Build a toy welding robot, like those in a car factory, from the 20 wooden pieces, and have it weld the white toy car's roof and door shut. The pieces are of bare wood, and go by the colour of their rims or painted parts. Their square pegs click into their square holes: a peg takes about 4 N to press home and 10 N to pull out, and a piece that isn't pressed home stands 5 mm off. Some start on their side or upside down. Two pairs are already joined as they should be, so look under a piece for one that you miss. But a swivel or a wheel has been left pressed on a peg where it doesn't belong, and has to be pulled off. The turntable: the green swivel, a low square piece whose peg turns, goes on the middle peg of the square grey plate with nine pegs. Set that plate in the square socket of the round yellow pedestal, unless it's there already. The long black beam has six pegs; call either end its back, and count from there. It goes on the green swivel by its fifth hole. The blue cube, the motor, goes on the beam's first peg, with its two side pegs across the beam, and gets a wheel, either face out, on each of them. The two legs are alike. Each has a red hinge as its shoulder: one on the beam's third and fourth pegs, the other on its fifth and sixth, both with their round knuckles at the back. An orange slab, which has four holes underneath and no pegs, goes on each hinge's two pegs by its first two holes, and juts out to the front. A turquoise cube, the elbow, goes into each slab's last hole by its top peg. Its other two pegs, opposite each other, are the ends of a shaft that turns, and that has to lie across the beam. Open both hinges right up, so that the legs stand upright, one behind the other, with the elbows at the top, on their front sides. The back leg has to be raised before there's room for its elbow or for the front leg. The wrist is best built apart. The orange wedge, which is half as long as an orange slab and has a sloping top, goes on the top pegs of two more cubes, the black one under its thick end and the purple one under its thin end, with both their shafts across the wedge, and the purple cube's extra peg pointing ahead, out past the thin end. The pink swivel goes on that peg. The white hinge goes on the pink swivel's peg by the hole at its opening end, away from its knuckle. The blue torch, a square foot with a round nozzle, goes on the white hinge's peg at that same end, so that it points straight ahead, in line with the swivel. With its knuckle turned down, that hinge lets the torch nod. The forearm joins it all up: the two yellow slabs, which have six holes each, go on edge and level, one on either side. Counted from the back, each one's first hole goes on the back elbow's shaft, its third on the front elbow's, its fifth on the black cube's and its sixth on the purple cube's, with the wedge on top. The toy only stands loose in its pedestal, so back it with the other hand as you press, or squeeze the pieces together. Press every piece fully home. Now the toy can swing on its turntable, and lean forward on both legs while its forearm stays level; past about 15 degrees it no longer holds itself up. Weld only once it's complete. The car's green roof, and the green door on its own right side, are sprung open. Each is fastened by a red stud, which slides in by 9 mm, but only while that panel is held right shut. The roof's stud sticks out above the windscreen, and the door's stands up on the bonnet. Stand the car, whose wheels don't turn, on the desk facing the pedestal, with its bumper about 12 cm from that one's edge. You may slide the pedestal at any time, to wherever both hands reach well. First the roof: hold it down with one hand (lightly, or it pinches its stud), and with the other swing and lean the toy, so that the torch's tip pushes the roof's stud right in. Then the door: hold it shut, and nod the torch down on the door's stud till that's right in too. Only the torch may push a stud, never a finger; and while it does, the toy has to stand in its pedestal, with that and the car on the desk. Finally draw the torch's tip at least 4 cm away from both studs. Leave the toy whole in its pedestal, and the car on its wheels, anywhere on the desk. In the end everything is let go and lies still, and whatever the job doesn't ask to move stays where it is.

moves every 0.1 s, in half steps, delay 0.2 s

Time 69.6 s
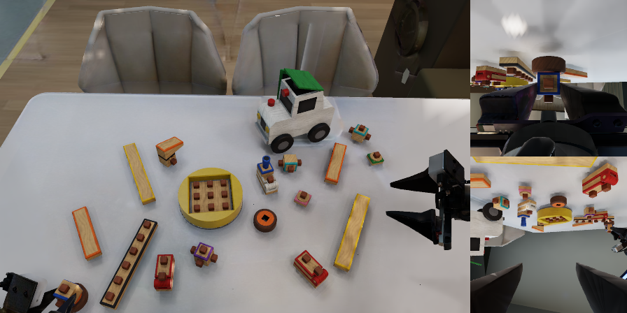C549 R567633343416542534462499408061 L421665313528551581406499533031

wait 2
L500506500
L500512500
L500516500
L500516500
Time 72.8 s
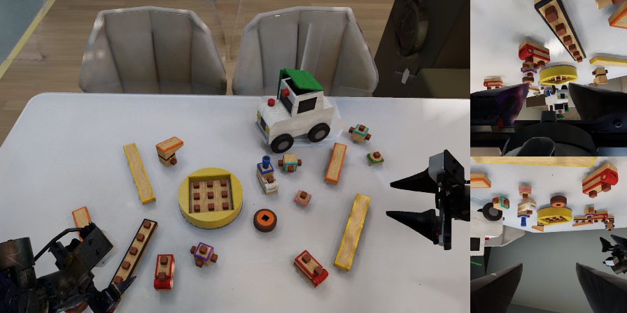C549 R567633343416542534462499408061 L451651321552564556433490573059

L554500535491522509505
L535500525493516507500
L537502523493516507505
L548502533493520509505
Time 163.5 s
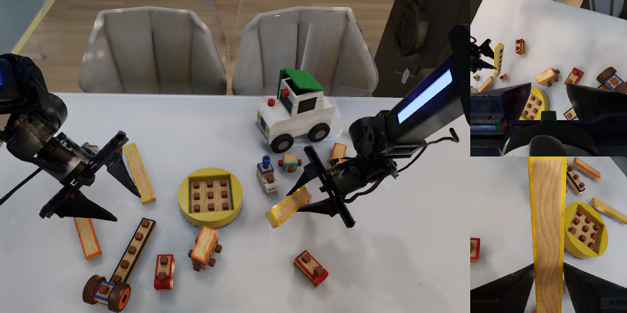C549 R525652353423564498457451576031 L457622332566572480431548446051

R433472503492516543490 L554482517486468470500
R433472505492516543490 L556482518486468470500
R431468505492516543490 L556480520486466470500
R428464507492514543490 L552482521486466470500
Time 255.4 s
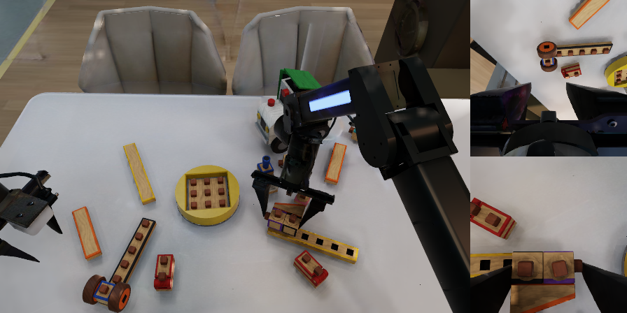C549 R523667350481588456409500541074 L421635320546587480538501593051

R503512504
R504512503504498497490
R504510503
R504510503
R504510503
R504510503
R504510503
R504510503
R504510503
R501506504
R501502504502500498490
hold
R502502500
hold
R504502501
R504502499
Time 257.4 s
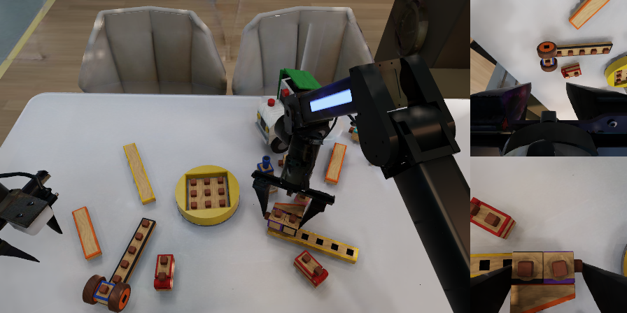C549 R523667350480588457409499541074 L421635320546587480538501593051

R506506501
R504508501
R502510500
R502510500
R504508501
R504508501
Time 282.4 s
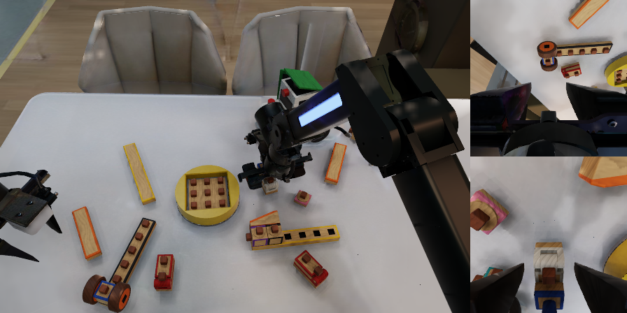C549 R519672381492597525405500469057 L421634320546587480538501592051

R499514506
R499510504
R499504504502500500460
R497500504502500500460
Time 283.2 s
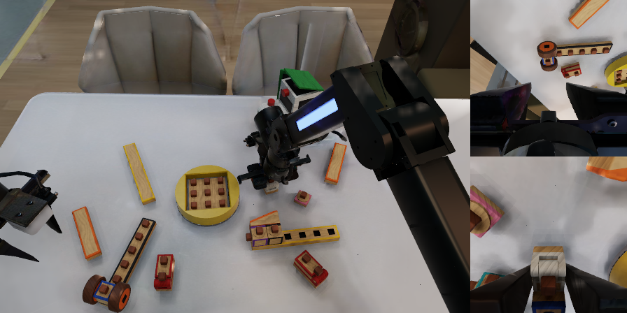C549 R519675382492596525405500469031 L421634320546587480538501592051

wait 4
R500484500
R500466500
R507454495500492498490
R510448497502484500490
R521454491500474500490
R528460484500468500490
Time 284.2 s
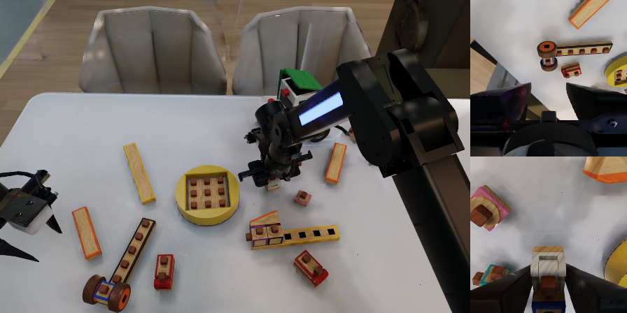C549 R520671381492597525406501467031 L421634320546587480538501592051

R533464480500466500490
R531464480502466502490
R531468482502466502490
R531472482502466502490
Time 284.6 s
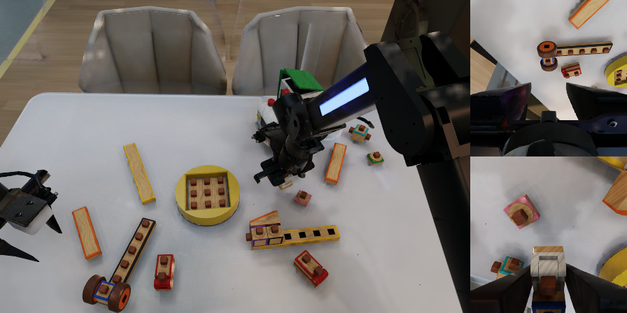C549 R526665377489597522413501450031 L421634320546587480538501592051

R533476482502466502490
R533478480502466502490
R533484478502466502490
R533488478502464502490
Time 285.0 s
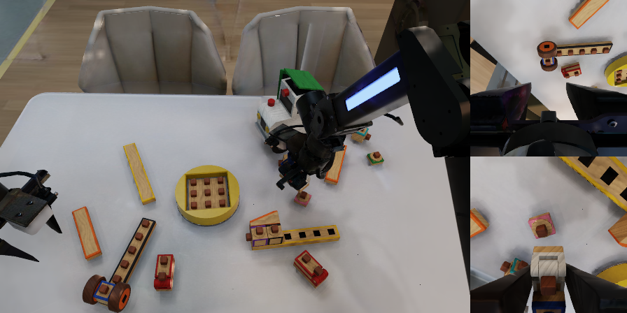C549 R534661373485597519425501434031 L421634320546587480538501592051

R531498480501466504490
R524504483501468504490
R512504487501478504490
R501508494501486504490
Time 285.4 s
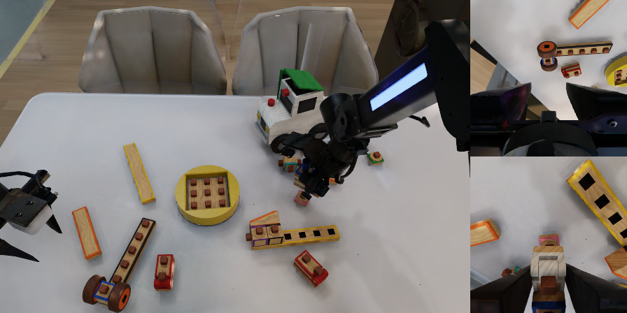C549 R541661369482597516437501422031 L421634320546587480538501592051

R496512497501492504490
R496516497499494504490
R494512497
R492510499
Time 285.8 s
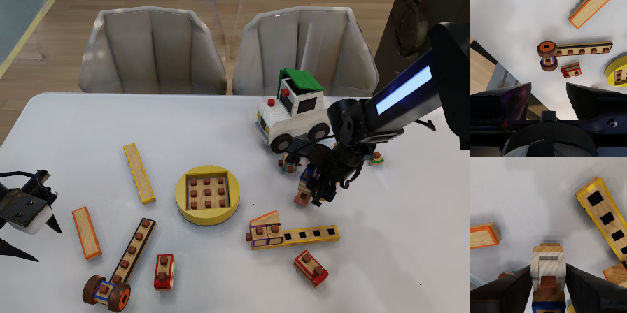C549 R543663368481597515446502416031 L421634320546587480538501592051

R492510501
R492510501
R492512501
R492506501
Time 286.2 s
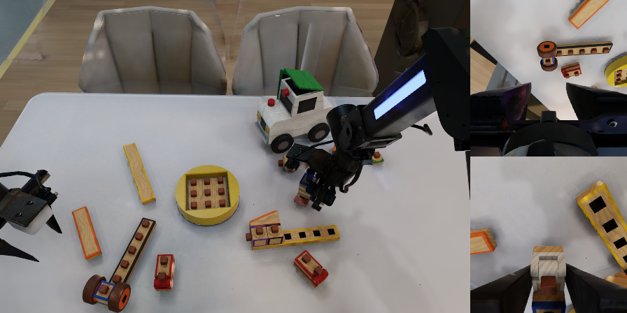C549 R544666367481597514446502416031 L421634320546587480538501592051

R492498501
R492494503
R492494503
R492494501
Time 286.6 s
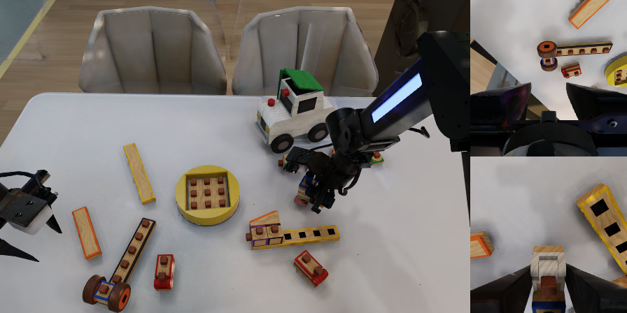C549 R544668367481597514446502416031 L421634320546587480538501592051

R492496499
R496496499
R498496500
hold
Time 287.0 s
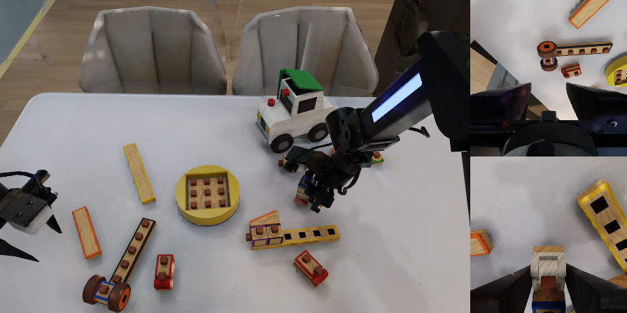C549 R543668368480597514447501415031 L421634320546587480538501592051

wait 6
R500502502
R500504502
R500504502
R500504502
R500504502
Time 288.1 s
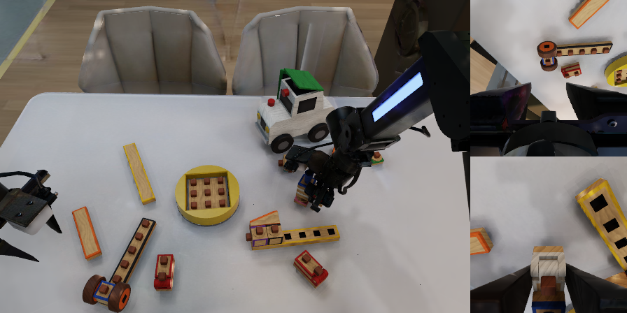C549 R543668368479597514447500415031 L421634320546587480538501592051

R500504502
R500506500
R500504498
hold
hold
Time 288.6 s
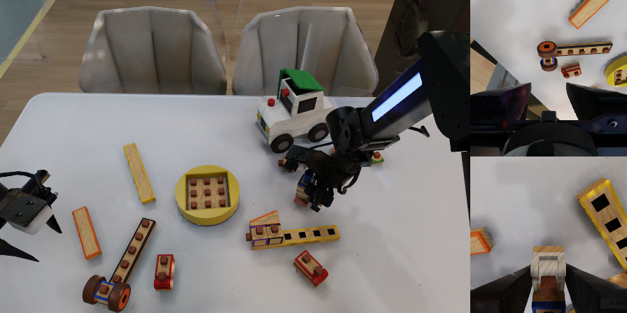C549 R543668368479597514447500415031 L421634320546587480538501592051

hold
R500504502500500502490
R500506502
R501506504
R501506506
R499510504
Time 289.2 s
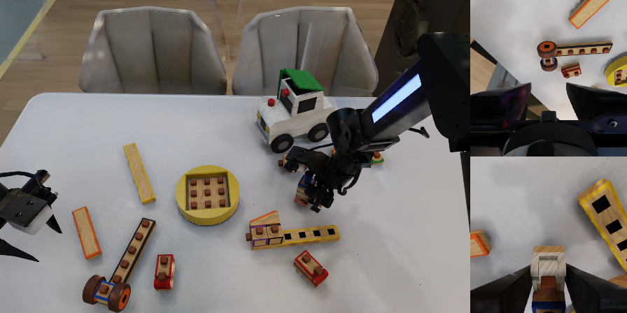C549 R543669368478597514447500415031 L421634320546587480538501592051

R500512502
R500508500
hold
hold
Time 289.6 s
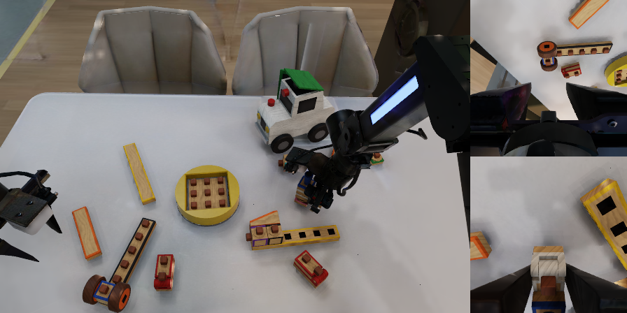C549 R543670368478596514447500415031 L421634320546587480538501592051

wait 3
R503510492498500500490
R506516487496500497490
R508520483493500495490
R511522477491500493490
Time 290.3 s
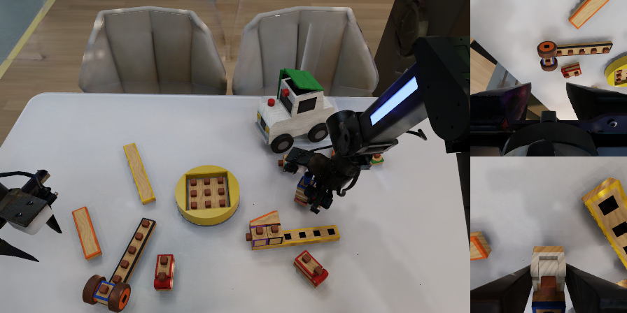C549 R543671369477596514447500415031 L421634320546587480538501592051

R511518479491500493490
R509518479493500495490
R509518479493502495490
R509518479493502495490
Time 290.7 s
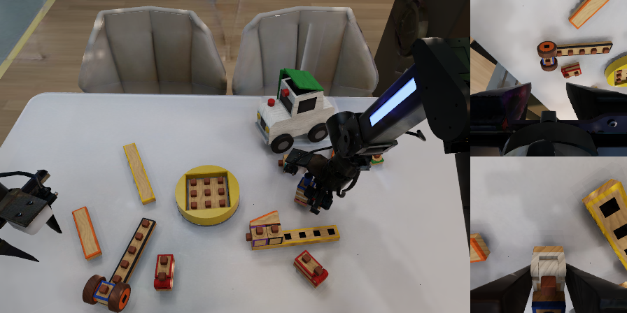C549 R543672369477596514447499415031 L421634320546587480538501592051

R503508492496500497490
R497496504502500500490
R498486502
R498476500
R498478500
R499484504
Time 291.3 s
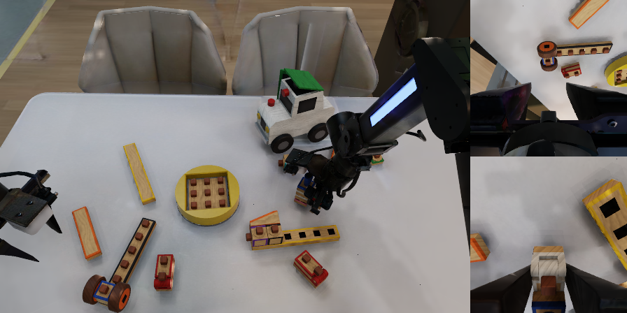C549 R543671368477596513447499415031 L421634320546587480538501592051

R500490502
R500490502
R500490502
R500490502
R500494502
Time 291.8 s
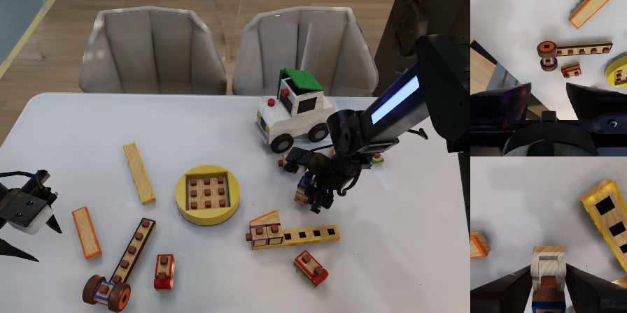C549 R543670368477596513448499415031 L421634320546587480538501592051

hold
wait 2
R502482498 L518504504
R504466497 L533508508
R516452488 L556514518502494500500
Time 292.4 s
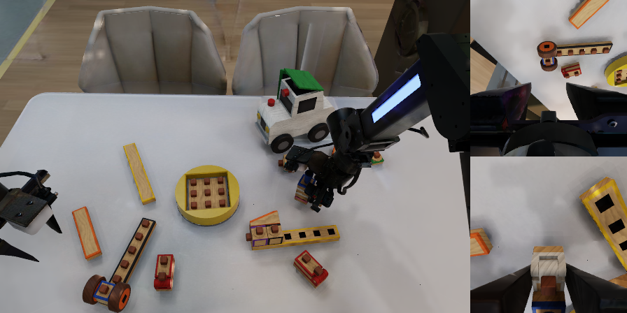C549 R543668368477596514447500415031 L422634320546587480538501592051

R528448475 L570516523502488498500
R532448470 L571514526502484498500
R535452466 L571514526502484498500
R538456461 L571514526502482498500
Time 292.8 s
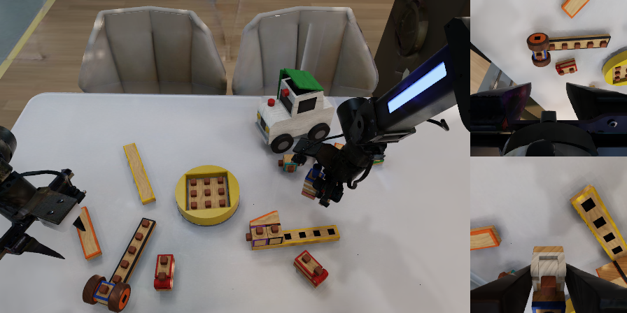C549 R546659365478596514446500416031 L432637323546587481536501593051

R540458457 L575516528502482498500
R524472473 L548510521502488498500
R524474475500498502490 L548508521502488498511
R531468464 L558512522500486498511
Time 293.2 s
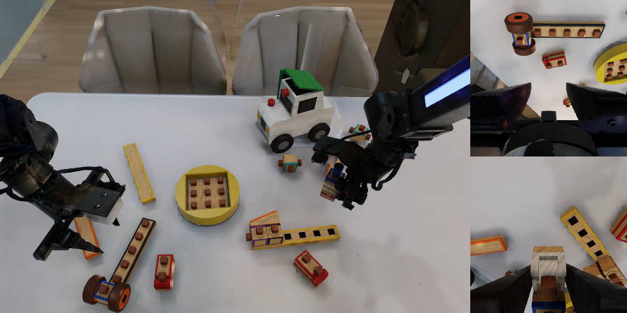C549 R553650358478597514446500416031 L445639326547587485528501596051

R544460457 L577514524501484496507
R526474473 L552510519501488496500
R522476475 L548512519500486498510
R527468467500496502490 L560514520500486498509
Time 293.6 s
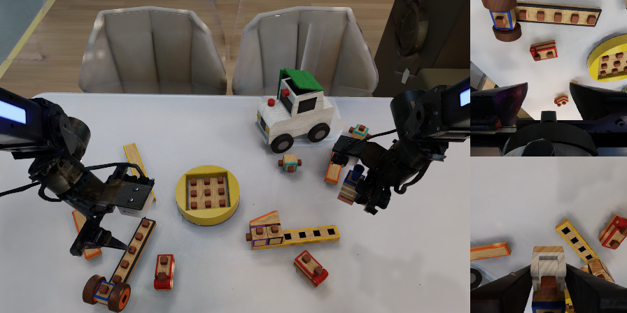C549 R560644352479597514445500416031 L455641330547587489522501597061

R540460459 L577516524503486496505
R524476473 L550512517503488496500
R511486481 L548512519501486496510
R508484487 L560514522501486496510
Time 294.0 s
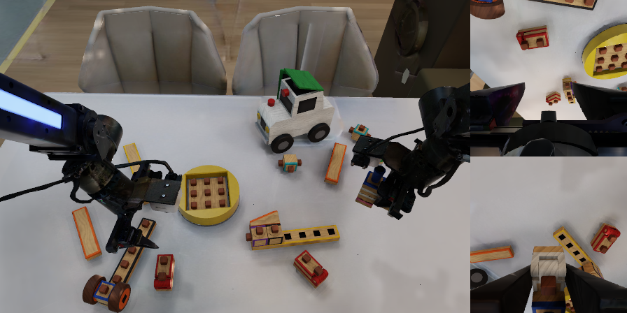C549 R566639347479597515446501416031 L465643333547588492516501599070

R512480485 L579516527503486496506
R506488489 L553510523503490496500
R499496494 L549510525503488496505
R496498499 L559514526503486496500
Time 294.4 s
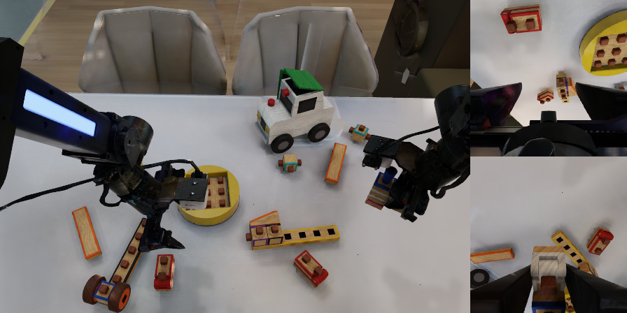C549 R569635344479597514446501416031 L476646335548588495509501600079

L577518528503486496500
L549510523502488498500
L545512524504488499500
L557518528504486499500
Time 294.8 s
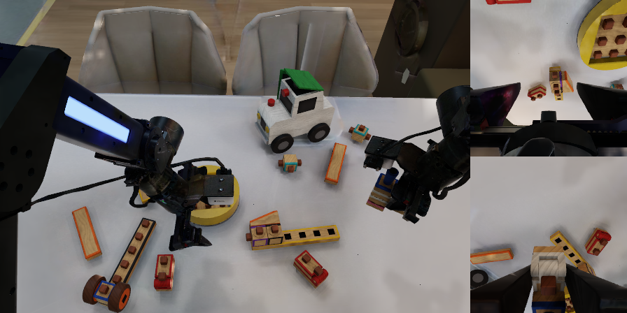C549 R569635343479597514446500416031 L487649338549587498503501600083

L573522528504486499500
L549514523502488498500
L538516521502490498500
L536520521504490499500
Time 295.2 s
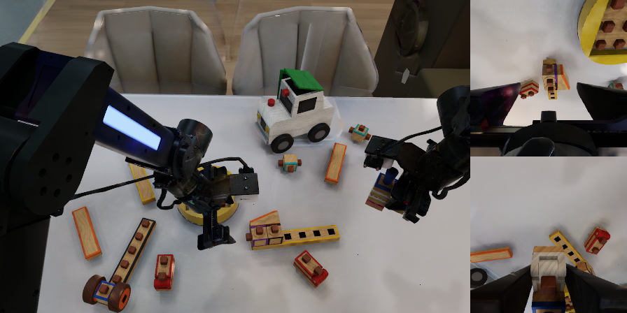C549 R568635343478596514447500415031 L498652341549587501496501600083

L540520517504492499500
L538514517504494497500
L528512518504494499500
L520510515
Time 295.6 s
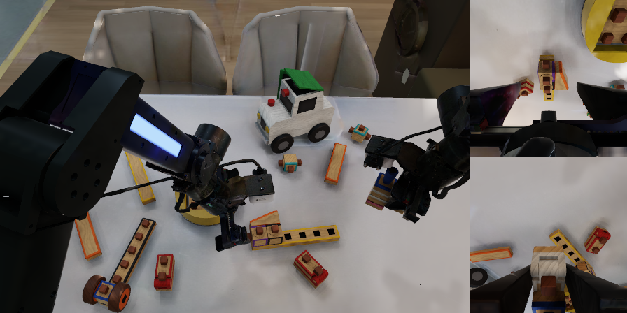C549 R568635344478596514447500415031 L504656343549587503491501600083

L517510512
L513512512
L513514510
L513512510
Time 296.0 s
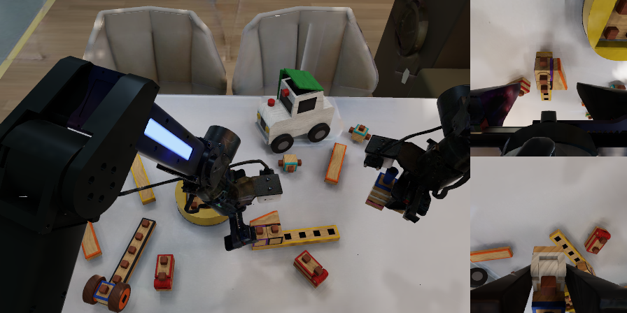C549 R568635344478596514447500415031 L507658344548588504489501599083

L515512510
L513510510
L509506509
L505500509
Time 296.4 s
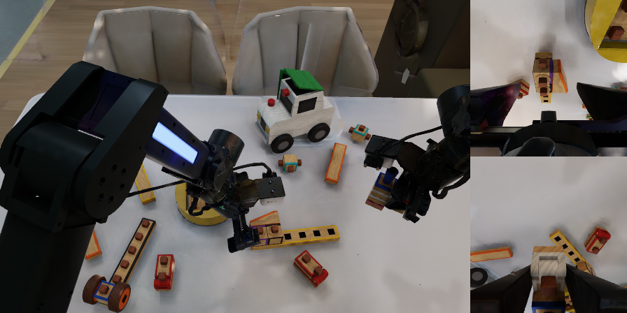C549 R568635344478596514447500415031 L508661344548588504489501599083

L505500509
L505500509
L503500506
hold
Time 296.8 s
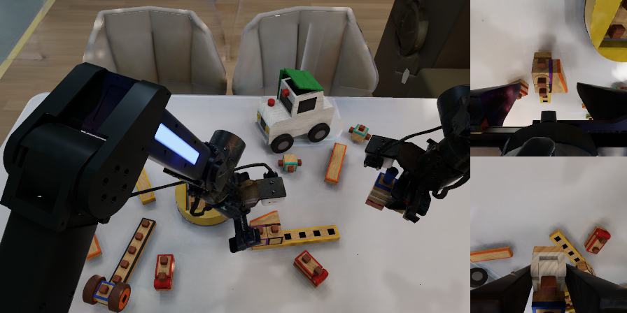C549 R568635344478596514447500415031 L509661345548587505489500599083

hold
hold
hold
L508512501
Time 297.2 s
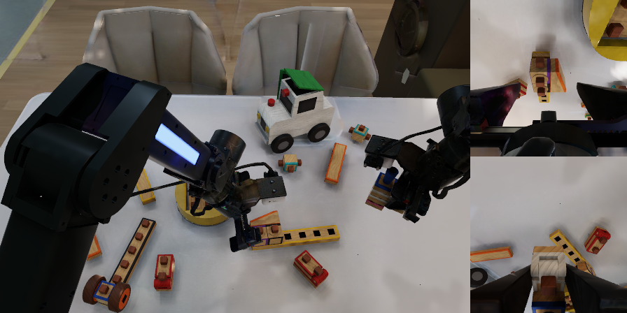C549 R568635344478596514447500415031 L509661345549587506489499599083

L516522502498500498500
L512518500
L510514501
L512514502
L512516500
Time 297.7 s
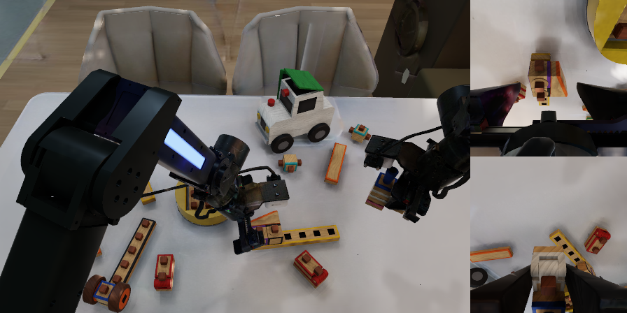C549 R568635344478596514447500415031 L511664346549587506489500599083

L512514500
L510512501
L510512501
L508512501
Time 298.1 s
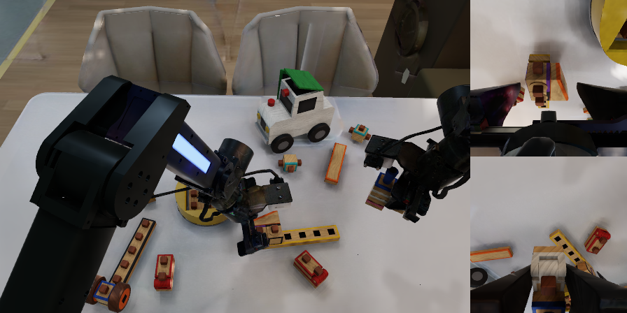C549 R568635344478596514447500415031 L513667346549587506489500599083

L506508501
L504504501500500500460
L502502500500500500460
L500500500500500500460
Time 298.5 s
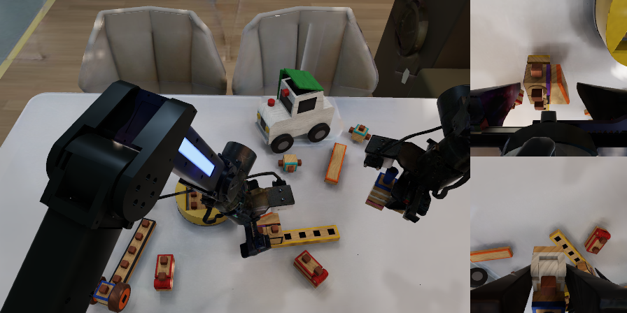C549 R568635344478596514447500415031 L514669346549587505489500599077

L500500500500500500460
L500500500500500500460
L500500500500500500460
hold
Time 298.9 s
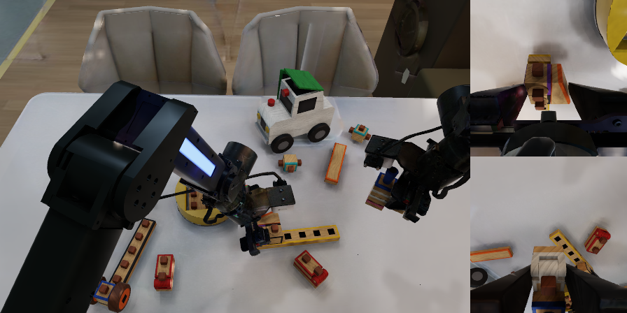C549 R568635344478596514447500415031 L514669346549587505489500599058

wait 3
L500484500
L500466500
L500456498496494499490
L501454496490486499490
L499464494480476499490
